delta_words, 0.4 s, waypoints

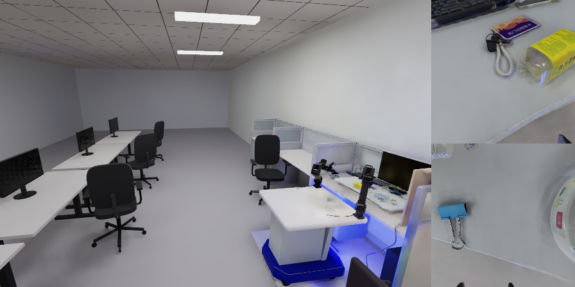R 1591 965 1956, 31 94 14, 41 0 -91, 25. L 1450 933 2287, 91 31 -26, -27 0 -96, 87. Camera 1122, 0 24 97, 100 0 0

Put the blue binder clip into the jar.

R left 20 away 24 tipaway 1 ccw 7 tipright 3 open 1 L right 0 tipaway 0 open 1
